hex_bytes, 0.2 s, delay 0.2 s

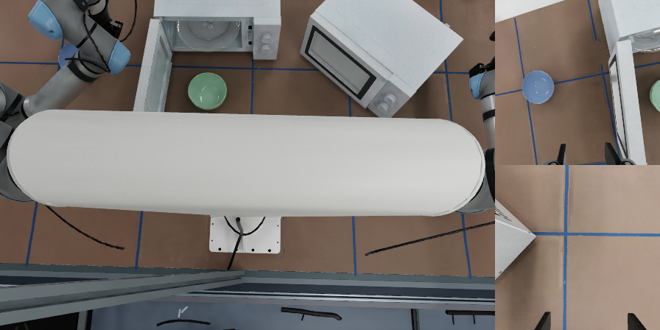R 841 1268 627, 9 100 0, 100 -9 -2, 87. L -439 1021 653, -21 98 7, 95 22 -21, 50. Camera 1445, 0 97 24, 100 1 0

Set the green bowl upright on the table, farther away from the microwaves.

8008008008008008000058CAA9D9888017FD8186EA
